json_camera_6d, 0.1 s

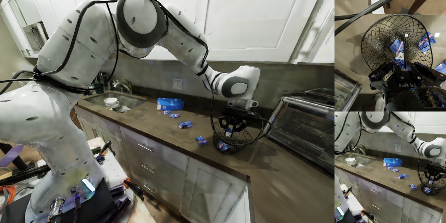R 341 123 590, -1 91 42, -87 -22 45, 26. Camera 448, 1 -89 -45
{"arm": {"position": [0.341, 0.123, 0.590], "rotation": [-0.499, 0.362, -0.787, -0.866, -0.220, 0.449], "gripper": 0.026}}

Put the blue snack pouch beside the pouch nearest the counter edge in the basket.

{"arm": {"position": [0.348, 0.141, 0.600], "rotation": [-0.507, 0.367, -0.780, -0.862, -0.232, 0.451], "gripper": 0.062}}
